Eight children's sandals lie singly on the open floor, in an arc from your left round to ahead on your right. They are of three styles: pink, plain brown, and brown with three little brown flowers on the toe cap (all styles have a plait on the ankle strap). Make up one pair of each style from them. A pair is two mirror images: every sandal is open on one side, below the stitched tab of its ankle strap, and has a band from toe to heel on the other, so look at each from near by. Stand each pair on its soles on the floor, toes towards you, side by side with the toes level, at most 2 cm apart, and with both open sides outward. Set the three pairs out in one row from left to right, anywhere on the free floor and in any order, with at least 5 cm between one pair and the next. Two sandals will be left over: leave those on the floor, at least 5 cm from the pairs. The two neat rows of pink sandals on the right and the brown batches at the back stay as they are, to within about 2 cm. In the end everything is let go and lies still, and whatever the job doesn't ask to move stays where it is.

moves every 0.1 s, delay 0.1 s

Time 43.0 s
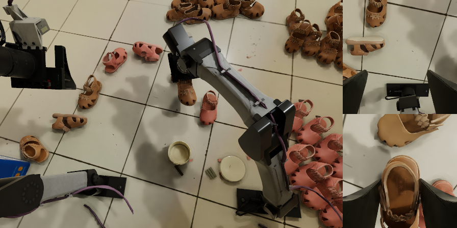C569 R508653344493586551599499516053 L420605313505589546600499492087

R480473485511517501500
R481485491512515502500
R484499495513514502500
R489511495511514501500
R497506493508511499500
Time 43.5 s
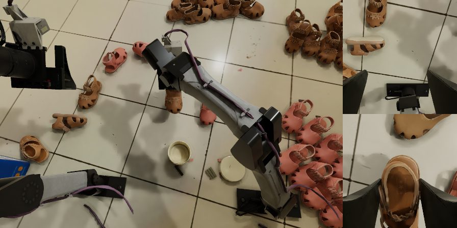C569 R498655337501582558600498501053 L420605313505589546600499492087

R497500496508508500500
R500500500508506501500
R503503500506505500500
R503499499506505500500
R500491500507504501500
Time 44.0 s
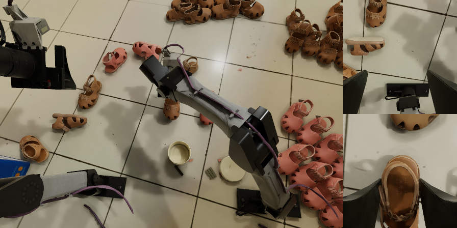C569 R497664335505581559600497495053 L420605313505589546600499492087

R500490500506503500500
R500489499506503500500
R500490500507503501500
R501493500506503501500
R502492499506502500500
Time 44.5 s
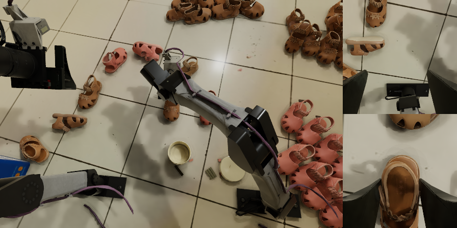C569 R497669334506581559600497494053 L420605313505589546600499492087

R500487500506502501500
R500484501506502501500
R500482501506502501500
R500482501506502501500
R500482501506502501500
R500482501506502501500
R500482501506502501500
R500482501506502501500
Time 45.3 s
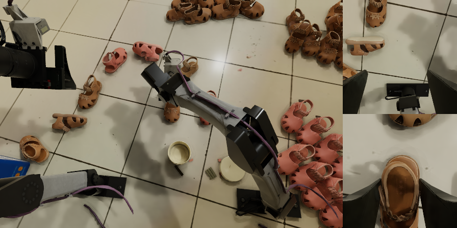C569 R497670334506580559600497494053 L420605313505589546600499492087

R500482501505502501500
R500483501504502501500
R500486502503501501500
R500489501
R500490501
